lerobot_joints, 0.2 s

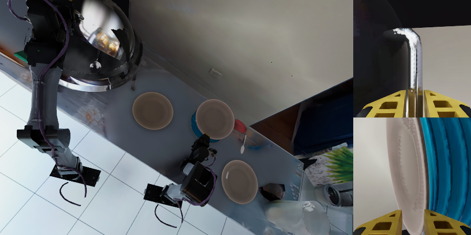R joints -20 95 17 67 -1 89, 364 -359 104, 93 -32 -20, -19 6 -98, 16. L joints 18 104 123 -26 6 -86, 509 377 484, 97 20 -12, 12 -3 99, 12. Camera -4 0 988, 42 -17 -89, 23 -93 28
{"right_j1.pos": -20.3, "right_j2.pos": 94.7, "right_j3.pos": 16.7, "right_j4.pos": 66.6, "right_j5.pos": -0.9, "right_j6.pos": 89.5, "right_grip.pos": 17, "left_j1.pos": 17.8, "left_j2.pos": 103.5, "left_j3.pos": 123.1, "left_j4.pos": -26.3, "left_j5.pos": 6.1, "left_j6.pos": -86.1, "left_grip.pos": 13}

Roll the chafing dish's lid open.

{"right_j1.pos": -20.2, "right_j2.pos": 94.3, "right_j3.pos": 16.7, "right_j4.pos": 65.3, "right_j5.pos": -0.8, "right_j6.pos": 89.6, "right_grip.pos": 17, "left_j1.pos": 15.5, "left_j2.pos": 108.6, "left_j3.pos": 130.0, "left_j4.pos": -27.3, "left_j5.pos": 1.4, "left_j6.pos": -87.5, "left_grip.pos": 7}
